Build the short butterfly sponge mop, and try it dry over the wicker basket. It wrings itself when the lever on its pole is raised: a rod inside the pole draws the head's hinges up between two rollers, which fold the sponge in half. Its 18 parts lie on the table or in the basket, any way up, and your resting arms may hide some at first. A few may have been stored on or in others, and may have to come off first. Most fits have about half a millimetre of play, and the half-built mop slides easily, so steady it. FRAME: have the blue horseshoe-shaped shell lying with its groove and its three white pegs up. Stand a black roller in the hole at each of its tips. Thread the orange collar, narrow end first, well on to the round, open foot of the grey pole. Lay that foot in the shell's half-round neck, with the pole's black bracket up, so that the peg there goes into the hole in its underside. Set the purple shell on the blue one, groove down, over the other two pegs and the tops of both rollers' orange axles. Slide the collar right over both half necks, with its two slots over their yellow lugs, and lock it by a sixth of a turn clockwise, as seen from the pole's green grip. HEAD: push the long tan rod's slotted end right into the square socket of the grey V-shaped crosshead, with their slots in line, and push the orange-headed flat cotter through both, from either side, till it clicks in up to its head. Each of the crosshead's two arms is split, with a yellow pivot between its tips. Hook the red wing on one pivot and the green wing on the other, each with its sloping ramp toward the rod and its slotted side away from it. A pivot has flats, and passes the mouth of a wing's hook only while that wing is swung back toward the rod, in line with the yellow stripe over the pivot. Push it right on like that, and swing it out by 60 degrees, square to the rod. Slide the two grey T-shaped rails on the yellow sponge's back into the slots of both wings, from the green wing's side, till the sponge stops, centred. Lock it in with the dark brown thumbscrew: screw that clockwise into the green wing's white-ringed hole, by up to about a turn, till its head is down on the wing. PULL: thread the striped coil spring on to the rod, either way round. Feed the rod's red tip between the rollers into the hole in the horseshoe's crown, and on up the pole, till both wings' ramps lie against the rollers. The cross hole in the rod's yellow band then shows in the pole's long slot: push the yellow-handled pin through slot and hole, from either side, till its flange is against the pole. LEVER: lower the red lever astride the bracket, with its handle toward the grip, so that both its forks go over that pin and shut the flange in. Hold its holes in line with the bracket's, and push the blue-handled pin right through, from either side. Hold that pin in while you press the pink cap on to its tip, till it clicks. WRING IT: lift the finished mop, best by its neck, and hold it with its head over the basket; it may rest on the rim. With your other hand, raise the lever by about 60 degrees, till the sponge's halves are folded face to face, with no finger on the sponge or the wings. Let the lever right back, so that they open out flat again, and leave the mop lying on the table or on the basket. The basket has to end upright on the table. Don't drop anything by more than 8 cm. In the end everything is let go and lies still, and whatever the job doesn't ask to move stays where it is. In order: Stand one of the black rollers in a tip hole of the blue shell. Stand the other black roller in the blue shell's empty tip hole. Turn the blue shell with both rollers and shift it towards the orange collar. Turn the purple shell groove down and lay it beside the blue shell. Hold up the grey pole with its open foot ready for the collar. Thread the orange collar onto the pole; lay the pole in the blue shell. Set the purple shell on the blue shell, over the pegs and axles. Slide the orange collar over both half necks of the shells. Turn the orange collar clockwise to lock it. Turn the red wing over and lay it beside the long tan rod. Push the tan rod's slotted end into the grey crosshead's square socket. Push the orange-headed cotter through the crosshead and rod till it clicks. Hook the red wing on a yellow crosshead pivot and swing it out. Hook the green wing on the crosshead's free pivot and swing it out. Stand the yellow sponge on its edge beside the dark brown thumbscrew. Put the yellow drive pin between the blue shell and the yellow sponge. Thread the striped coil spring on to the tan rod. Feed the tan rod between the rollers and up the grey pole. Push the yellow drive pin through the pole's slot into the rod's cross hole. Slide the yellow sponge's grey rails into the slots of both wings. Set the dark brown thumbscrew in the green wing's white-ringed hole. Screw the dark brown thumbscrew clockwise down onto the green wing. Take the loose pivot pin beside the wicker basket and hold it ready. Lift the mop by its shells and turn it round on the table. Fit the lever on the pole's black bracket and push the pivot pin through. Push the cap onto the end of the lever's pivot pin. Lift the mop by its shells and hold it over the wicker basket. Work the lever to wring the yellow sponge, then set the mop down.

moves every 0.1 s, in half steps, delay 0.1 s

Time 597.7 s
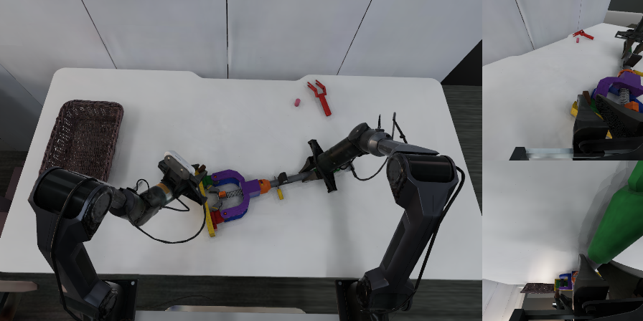C566 R552723333448585489526504404021 L476708332556551565576501435024

L474440472503500518500
L484410486507502533500
L499430502486500551500
L504460515466494562500
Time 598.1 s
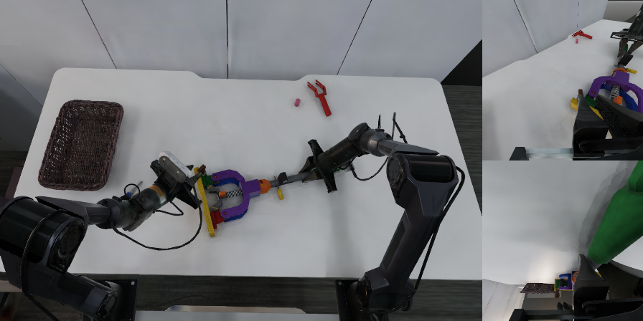C566 R552723333448585489526504404021 L474698328551556565574510434024

L503486520448488561500
L500496515436486556500
L501510506426486548500
L502524500420486543500
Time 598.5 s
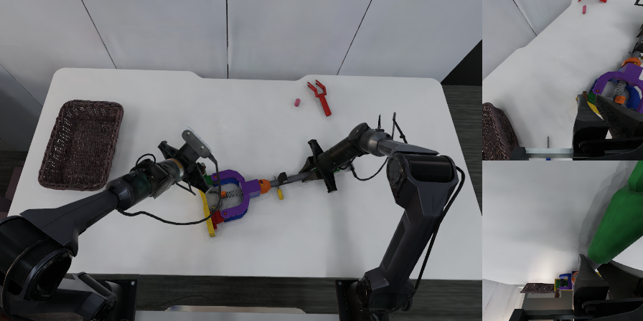C566 R552723333448585489526504404021 L475694333525584549573517434024

L501542496417488538500
L500556494416488534500
L496540491442494523500
L491518488468496512500
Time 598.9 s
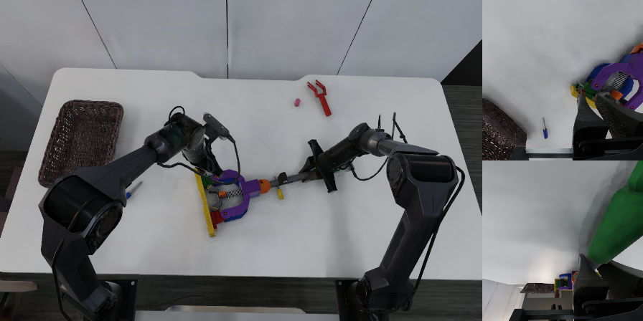C566 R552723333448585489526504404021 L478701334504600509575503434024

L490500492487498505500
L494492500
L494494501
L492494500
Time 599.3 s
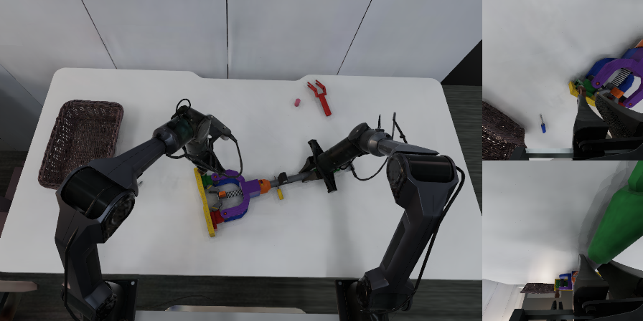C566 R552723333448585489526504404021 L477703333501600501576500435024

L494496500
hold
hold
hold
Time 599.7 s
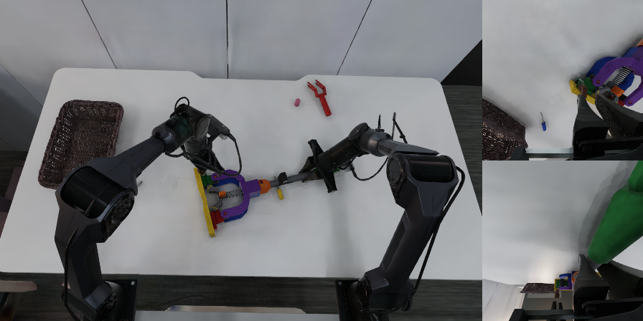C566 R552723333448585489526504404021 L477702333500600500576500435024

hold
L500514500
L500524500
L498530500500498498500
L498524499
L498522499
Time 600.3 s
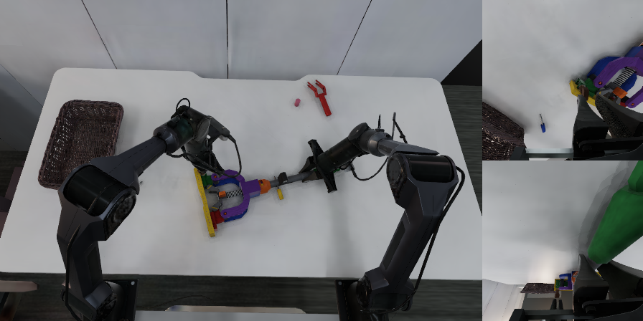C566 R552723333448585489526504404021 L476705333500600499576499435024

L500520500
L500522500
L500524498
L500524498500498498500
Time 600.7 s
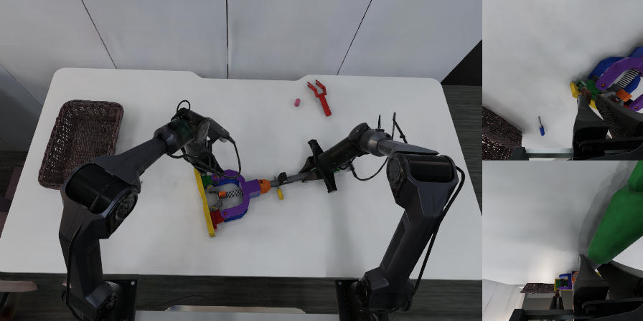C566 R552723333448585489526504404021 L476708333501600499577499436024

L500520498
L500514498
L500510498
L498506499
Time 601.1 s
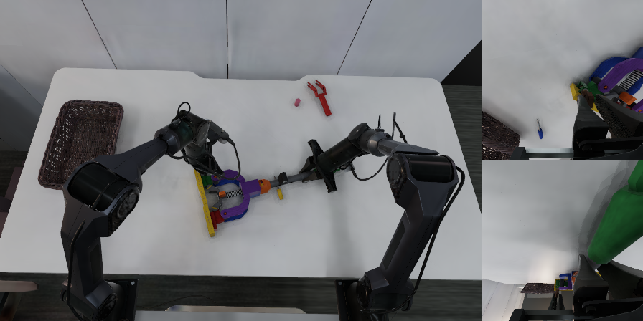C566 R552723333448585489526504404021 L476710333501600498577498436024

L498506499
L498506499
L500506498
L500504498
hold
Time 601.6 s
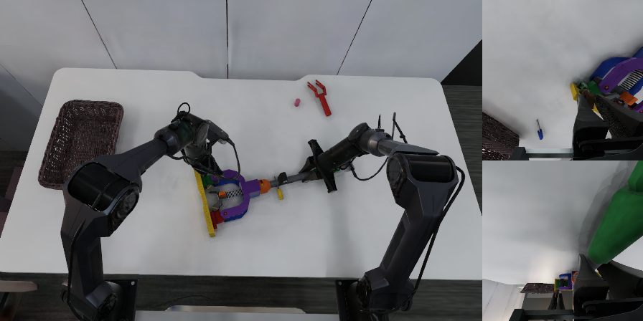C566 R552723333448585489526504404021 L476710333501600498577498436024

hold
L500500500500500500495
L500500500500500500495
L500500500500500500495
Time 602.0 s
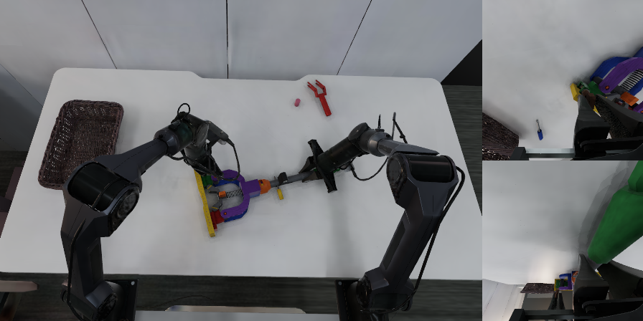C566 R552723333448585489526504404021 L476711333501600498577498436021

L500500500500500500495
L500500500500500500495
L500500500500500500495
L500500500500500500495
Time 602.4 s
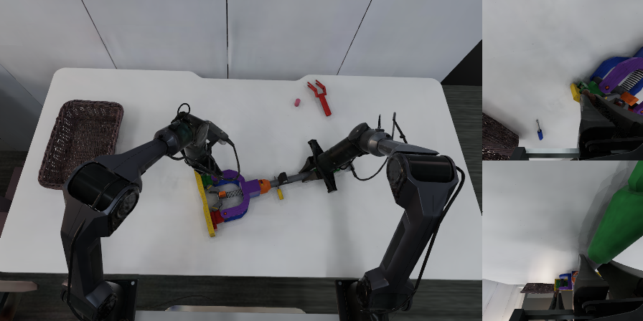C566 R552723333448585489526504404021 L476711333501600498577498436015

L500500500500500500495
L500500500500500500495
L500500500500500500495
L500500500500500500495
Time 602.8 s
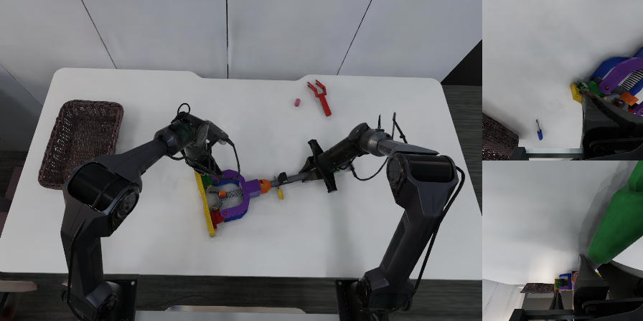C566 R552723333448585489526504404021 L476711333501600498577498436009

L500500500500500500495
L500500500500500500508
L500500500500542500500
L500500500500582500500
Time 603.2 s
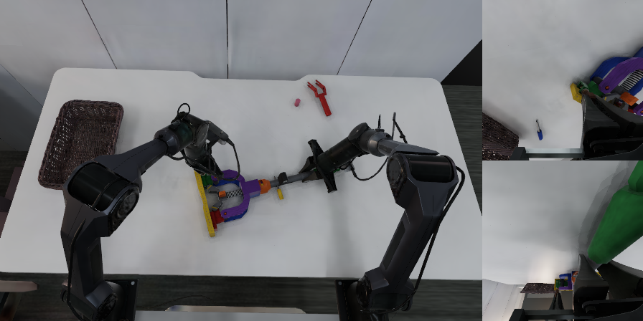C566 R552723333448585489526504404021 L476711333502600498576498435009

L500502500502612501500
L500502500502622501500
L500500500502624501500
L500502500502626501500
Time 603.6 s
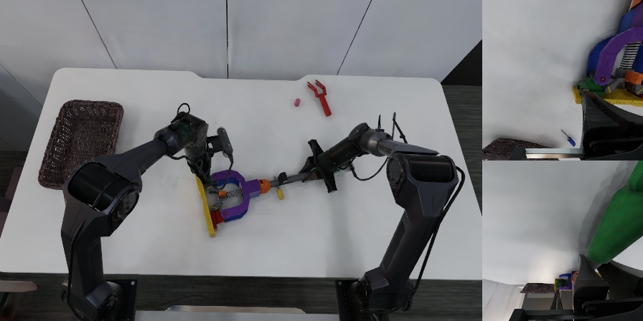C566 R552723333448585489526504404021 L475711332502600498527498404009

L498502500502626501500
L498502500502628501500
L498502500502628501500
L498502500502626501500
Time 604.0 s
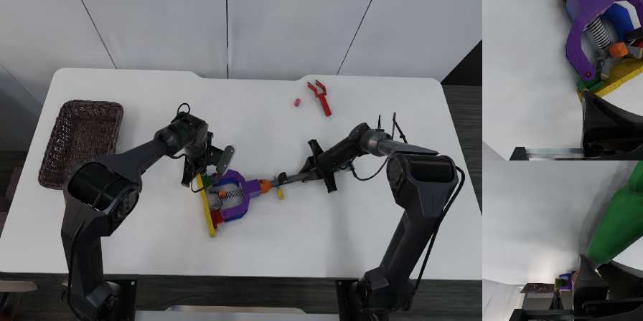C566 R552723333448585489526504404021 L474711333502600498458499409009

L498502500500586502500
L498502500500544502500
L498500500501516504500
L498500500501506504500
